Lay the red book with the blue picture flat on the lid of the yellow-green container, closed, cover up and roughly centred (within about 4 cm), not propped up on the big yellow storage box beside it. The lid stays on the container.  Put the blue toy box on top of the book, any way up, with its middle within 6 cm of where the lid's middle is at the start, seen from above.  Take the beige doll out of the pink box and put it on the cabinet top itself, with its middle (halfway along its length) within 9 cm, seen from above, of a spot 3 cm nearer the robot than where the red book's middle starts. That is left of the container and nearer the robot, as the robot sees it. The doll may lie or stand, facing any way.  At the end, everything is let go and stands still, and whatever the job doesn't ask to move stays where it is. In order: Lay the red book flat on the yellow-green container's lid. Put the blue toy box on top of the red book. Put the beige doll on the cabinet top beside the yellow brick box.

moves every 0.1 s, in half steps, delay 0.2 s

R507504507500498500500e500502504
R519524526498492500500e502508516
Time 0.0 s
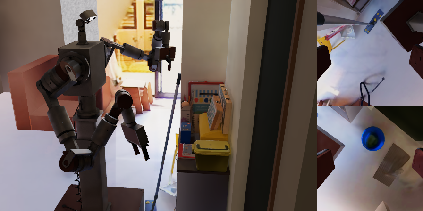C520 R480684577528596499552484416084e418674551 L510631784496600500424496436084e492614835

R540544554498482498500e504516532
R558562582496472496500e507522545
R569576607491464493500e511526557
R573584628489458489500e510526567
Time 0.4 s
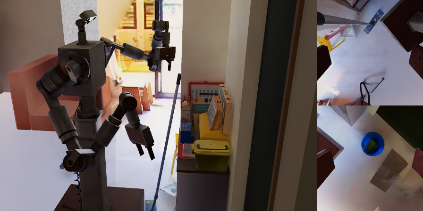C520 R490691588531595501563480425084e420677557 L510631784496600500424496436084e492614835

R569590647484452488500e511526573
R561590660480446484500e511524575
R552584667478444480500e507520576
R538576669477444476500e505518574
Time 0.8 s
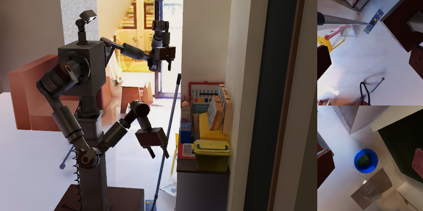C520 R506708619542591503582464455084e422682571 L510631784496600500424496436084e492614835

R525566664477444476500e502514566
R511554650479448478500e503510560
R503540627482456480500e500506548
R495530595484468484500e498506536
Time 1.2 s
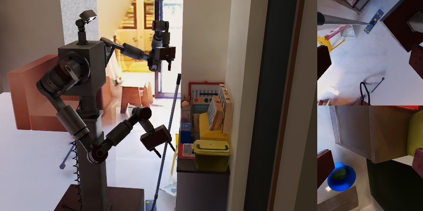C520 R513720654556583509583444498084e424684585 L510631784496600500424496436084e492614835

R494520555491482491500e498504520
R494514517496494498500e496502504
R496510496
R495510495
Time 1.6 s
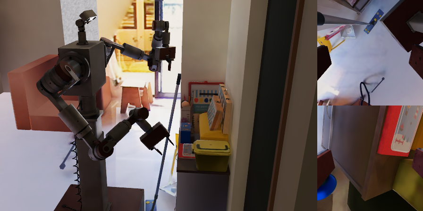C520 R513722668561578513577438515084e425685591 L510631784496600500424496436084e492614835

R495510495
R493510495
R493510495
R496510496
R495510495
R495510495
R495510495
R494510497
R493510495
R495510495
R495510495
R504516498
R512524501
R516524502
R516524502
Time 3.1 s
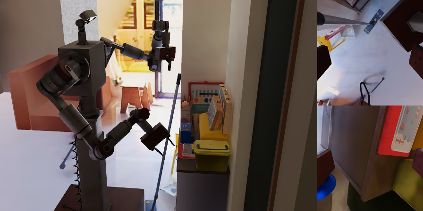C520 R515724668561578513577438515084e426684592 L510631784496600500424496436084e492614835

R517524504
R516526502
R516526502
R516526502
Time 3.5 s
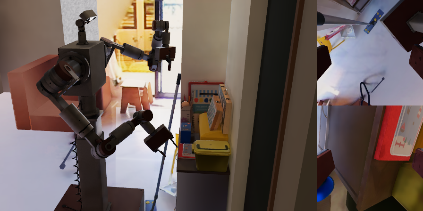C520 R520727670561578513577438515084e428683594 L510631784496600500424496436084e492614835

R514524502
R514524502498502502500
R516526502
R516524502
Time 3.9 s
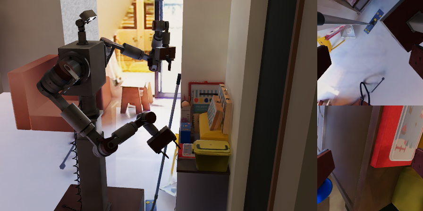C520 R524731671561578512577438515084e430682596 L510631784496600500424496436084e492614835

R516524502
R516526502500502502500
R514526502
R512528501
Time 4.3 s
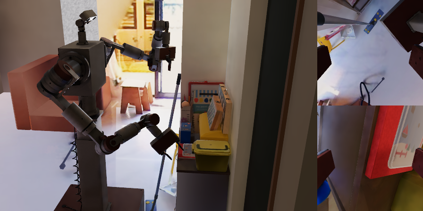C520 R529734673561578512577438514084e432681599 L510631784496600500424496436084e492614835

R512528501
R506522499
R498522496
R495526495
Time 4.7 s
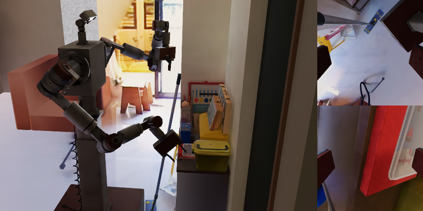C520 R533737674561578512577438514084e433680601 L510631784496600500424496436084e492614835

R489522493498502502495
R485514494498502502495
R485512494498502502493
R483510494498502502493
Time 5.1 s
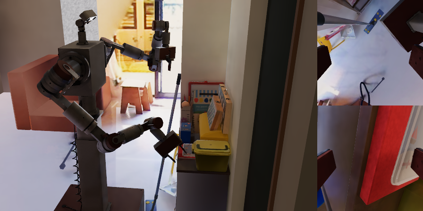C520 R533739674562578512577437514080e433680601 L510631784496600500424496436084e492614835

R477512493498504502493
R471512493498506502493
R469512494498508502493
R469512494498508502493
